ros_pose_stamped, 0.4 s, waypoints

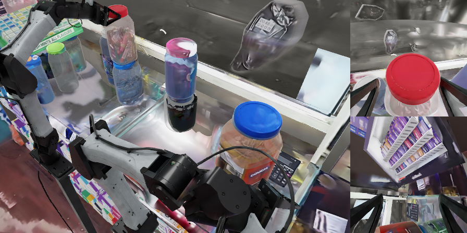R 108 -562 361, 56 -74 -38, -59 -3 -81, 90. L 450 295 448, 94 -17 -30, -17 -99 4, 98. Camera -188 -531 852, 57 45 -69, 62 -78 0
right_pose: {position: {x: 0.1076, y: -0.5616, z: 0.3613}, orientation: {x: -0.455, y: 0.695, z: -0.556, w: 0.036}}
right_gripper: {position: 0.0903}
left_pose: {position: {x: 0.4498, y: 0.2951, z: 0.4477}, orientation: {x: 0.805, y: -0.056, z: 0.587, w: 0.064}}
left_gripper: {position: 0.0979}

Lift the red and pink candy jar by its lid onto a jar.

right_pose: {position: {x: 0.1079, y: -0.5617, z: 0.3615}, orientation: {x: -0.455, y: 0.695, z: -0.556, w: 0.036}}
right_gripper: {position: 0.0898}
left_pose: {position: {x: 0.3864, y: 0.2974, z: 0.4761}, orientation: {x: 0.797, y: -0.063, z: 0.598, w: 0.054}}
left_gripper: {position: 0.0977}
